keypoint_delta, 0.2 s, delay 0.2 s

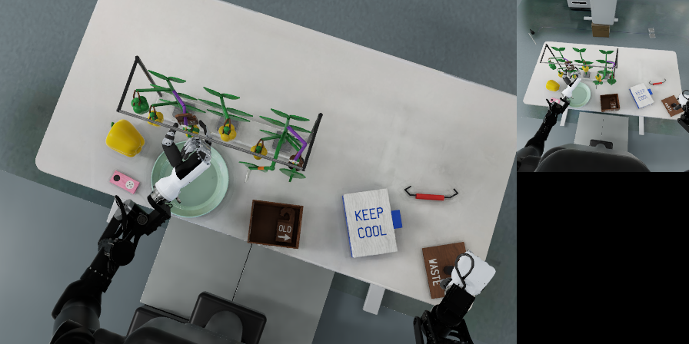R 485 1503 -47, -13 98 13, 71 0 70, 70, tips -27 103 191, -29 191 205, -38 125 157, -59 130 148, -79 136 140. L -161 1329 285, -10 -24 97, 99 -1 10, 48, tips 9 108 197, 10 188 202, 23 127 151, 45 133 146, 66 138 140. Camera 1560, 0 99 13, 100 0 0

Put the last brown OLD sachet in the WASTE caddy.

R500500500497500497504500503t500501500i500500500 L497499507478499497524497502t500501500i501496500
